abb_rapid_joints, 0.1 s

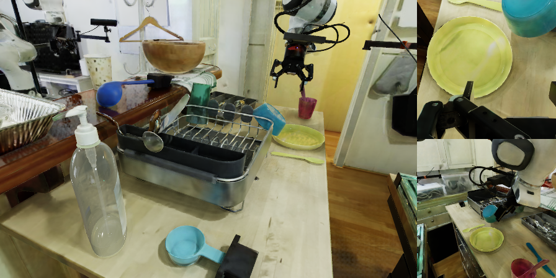R joints -32 25 -13 -94 25 95 26, 479 -311 163, -4 51 -86, 98 20 7, 84. Camera 392 585 378, 37 -81 -45, -91 -42 2
MoveAbsJ [-31.5,24.7,-12.7,-94.3,24.9,94.6,25.8], vmax, fine, tool0;
g_MoveTo 84.4;

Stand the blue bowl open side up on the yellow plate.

MoveAbsJ [-31.8,29.9,-12.6,-89.0,29.6,86.8,37.3], vmax, fine, tool0;
